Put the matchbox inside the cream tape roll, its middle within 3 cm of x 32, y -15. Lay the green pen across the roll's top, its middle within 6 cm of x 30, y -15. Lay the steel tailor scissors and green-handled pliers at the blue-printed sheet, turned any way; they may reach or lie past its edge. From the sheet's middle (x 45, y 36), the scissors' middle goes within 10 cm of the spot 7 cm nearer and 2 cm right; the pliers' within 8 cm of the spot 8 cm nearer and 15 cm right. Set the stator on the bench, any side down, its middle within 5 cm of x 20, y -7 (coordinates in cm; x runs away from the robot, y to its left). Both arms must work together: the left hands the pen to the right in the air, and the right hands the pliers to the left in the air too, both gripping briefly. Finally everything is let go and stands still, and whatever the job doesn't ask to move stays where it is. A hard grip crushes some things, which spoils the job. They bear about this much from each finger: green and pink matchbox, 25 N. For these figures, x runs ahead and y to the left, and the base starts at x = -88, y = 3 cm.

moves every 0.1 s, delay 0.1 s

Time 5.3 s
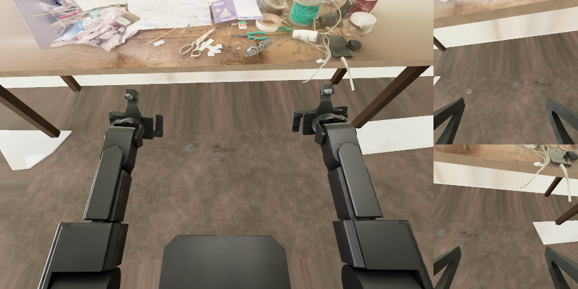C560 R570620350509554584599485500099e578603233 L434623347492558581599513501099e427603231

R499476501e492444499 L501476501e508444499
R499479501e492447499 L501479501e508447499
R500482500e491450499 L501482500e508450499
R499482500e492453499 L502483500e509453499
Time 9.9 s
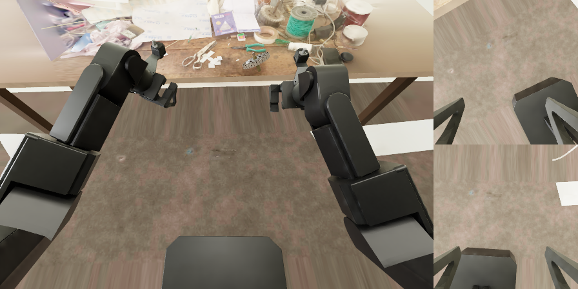C561 R549605339497589546600500506099e586595255 L457605344515594532590501456099e411582263

Re476512488
Re476512488
B505500500
B510500500
B515501500
B519501500
L500498501 B520501500
L500498501 B521502500
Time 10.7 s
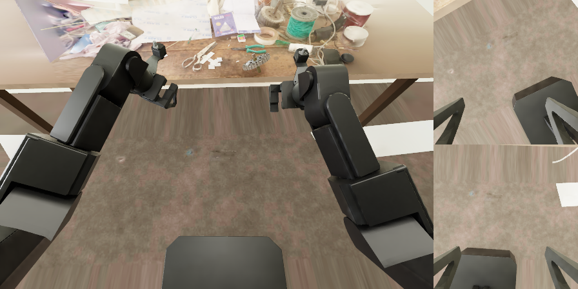C560 R549605342498589546600500505099e585595257 L457605348515594532589501455099e410583267

L499498501 B521502500
L500498501 B521502500
L500498501 B521503500
L500498501 B521503500
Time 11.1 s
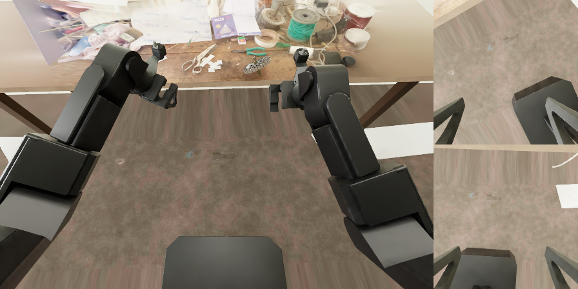C561 R550602347498589546600500505099e586592263 L457603354515594531589500455099e411580273

L499498500 B521503500
B521503500
L500498500 B521503500
L501498500 B521503500
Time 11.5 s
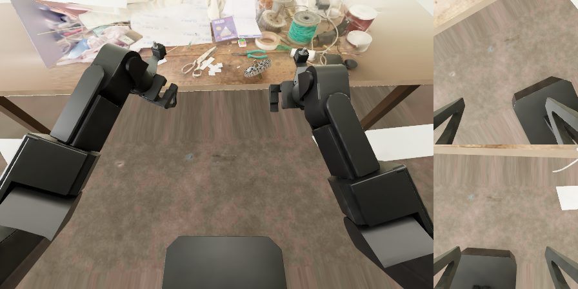C561 R552607342498589546600500505099e588597257 L459607348515594531589500455099e412585268

L500498500 B521503500
L500498500 B521502500
L500498500 B521502501
B521502500
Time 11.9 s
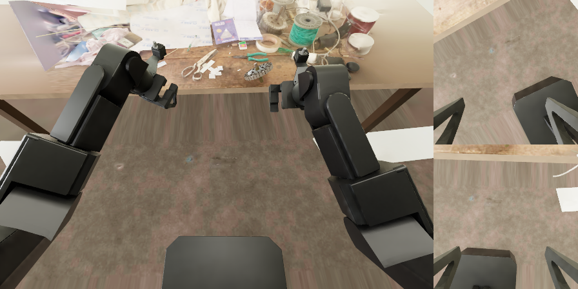C560 R550608347497589546600500506099e587598263 L457608353515594531590500456099e411585271

B521503500
B521503500
B521503500
B521503500
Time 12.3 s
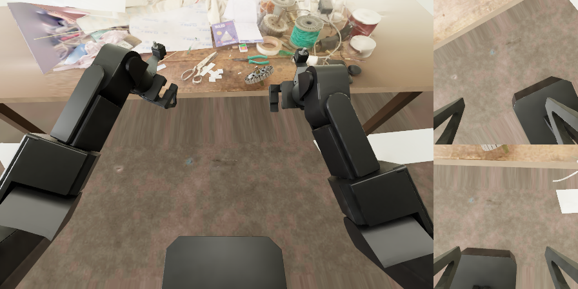C560 R551607346497589546600500506099e588597262 L459608351515594531590500456099e413585270

B521503500
B520503500
B520503500
B520503500
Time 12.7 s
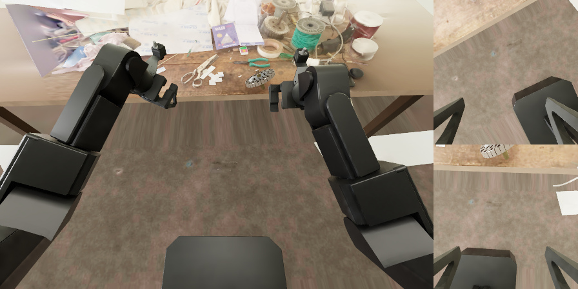C561 R549607345497589546600500506099e585597261 L456607351515594531590500455099e410584270

B521503500
B521503500
B521502500
B521502500
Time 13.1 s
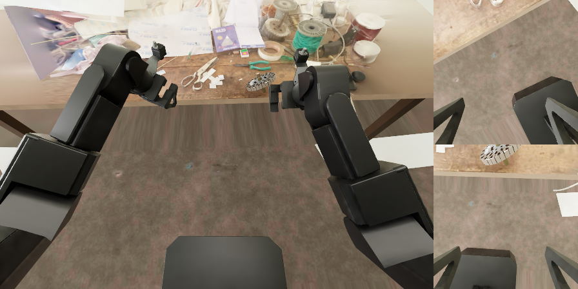C560 R549606343497589546600500506099e586596259 L456606348515594531590500456099e410583267

B521502500
B521503500
B521503500
B521503500
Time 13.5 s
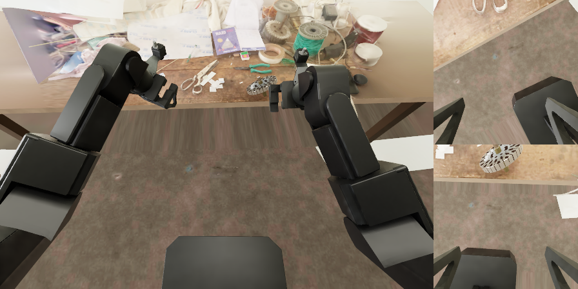C560 R548610349497589546600500506099e585600265 L456610354515594531590500456099e410587273

B521503500
B521503500
B521503500
B521503500
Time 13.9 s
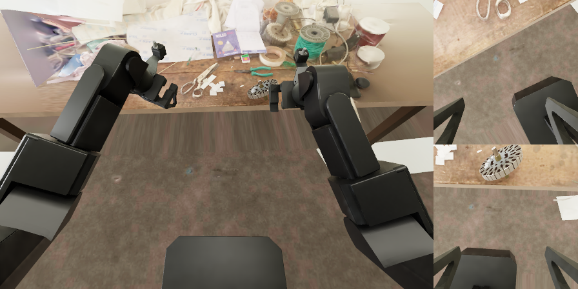C560 R550603347497589546600500506099e586593263 L457603353515594531590500456099e411580272

B521503500
B521503500
B521502500
B521502500
